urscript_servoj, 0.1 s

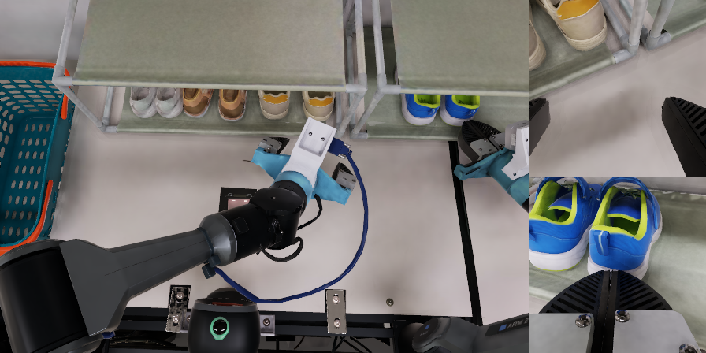R joints -47 117 -44 -77 -58 26, 396 -414 180, 85 31 -42, 33 -94 -3, 0. L joints -64 113 -72 53 30 -78, 317 -99 209, 60 -29 -75, -43 -90 0, 96. Camera 88 -18 846, 29 0 -96, 3 -100 0
servoj([-0.8185, 2.0458, -0.7596, -1.3414, -1.0148, 0.4458]) # right
rq_move(255) # right
servoj([-1.1131, 1.9665, -1.2533, 0.9271, 0.5229, -1.3646]) # left
rq_move(3) # left

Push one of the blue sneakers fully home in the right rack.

servoj([-0.9203, 2.0019, -0.6817, -1.3815, -1.0609, 0.3908]) # right
rq_move(0) # left
